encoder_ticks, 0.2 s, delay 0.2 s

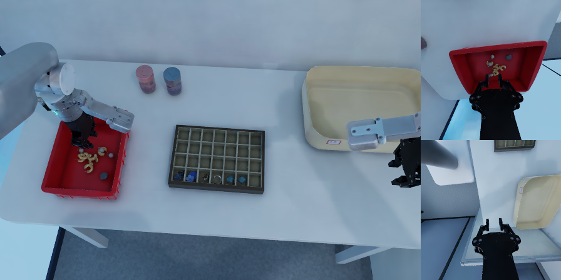R joints 150 52 -146 -101 36 29 80, 383 -294 269, 0 -1 -100, 100 2 0, 29. L joints -116 44 139 -73 -32 9 -65, 477 371 106, 0 0 -100, -100 4 0, 26. Camera 122 37 862, 45 4 -89, 9 -100 0
3756,2635,392,901,2455,2373,2954,29,734,2552,3630,1218,1687,2151,1310,26

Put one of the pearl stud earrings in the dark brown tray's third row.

3756,2635,392,901,2455,2373,2954,30,842,2540,3553,1223,1724,2197,1346,21
